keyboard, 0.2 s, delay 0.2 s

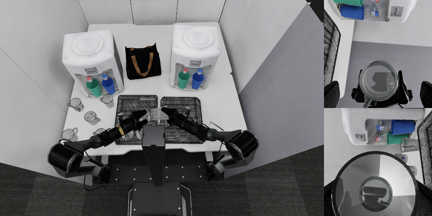R 20 845 420, -84 7 54, 5 100 -6, 70. L -82 844 397, 83 6 56, 2 -100 7, 92. Camera 1091, 1 88 47, 100 -1 0

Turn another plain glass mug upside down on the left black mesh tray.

R> r1 x41 L> w1
